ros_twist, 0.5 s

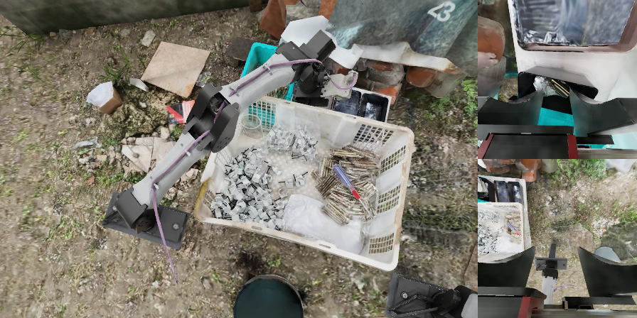R 276 -411 635, 49 1 -87, 0 -100 -1, 87. L 463 39 239, 3 -40 -92, -100 -4 -2, 51. Camera 53 6 1196, 18 19 -97, 27 -95 -13

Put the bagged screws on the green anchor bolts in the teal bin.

right_twist: {linear: {x: 0.000, y: 0.000, z: 0.000}, angular: {x: 0.00, y: 0.00, z: 0.00}}
right_gripper: {position: 0.087}
left_twist: {linear: {x: 0.003, y: 0.016, z: 0.125}, angular: {x: -0.12, y: -0.04, z: -0.03}}
left_gripper: {position: 0.011}
